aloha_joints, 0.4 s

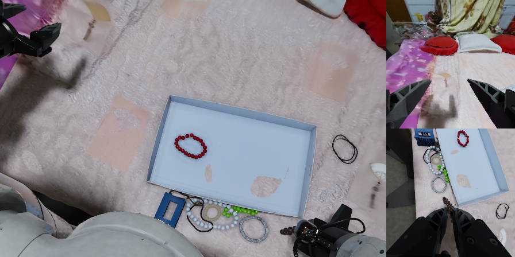R joints -136 -15 83 -90 3 -12 25, 194 -415 103, 21 32 -92, 97 -17 16, 9. L joints 125 -80 -91 -123 -7 30 -3, 369 210 239, 82 -9 -56, -11 -99 0, 79. Camera 56 -235 942, 29 12 -95, 37 -93 0
[2.178, -1.389, -1.595, -2.144, -0.124, 0.531, -0.050, 1.00, -2.381, -0.260, 1.448, -1.578, 0.054, -0.211, 0.442, 0.12]

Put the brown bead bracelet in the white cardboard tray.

[2.178, -1.389, -1.595, -2.144, -0.124, 0.531, -0.050, 1.00, -2.379, -0.250, 1.461, -1.603, 0.066, -0.184, 0.459, 0.03]
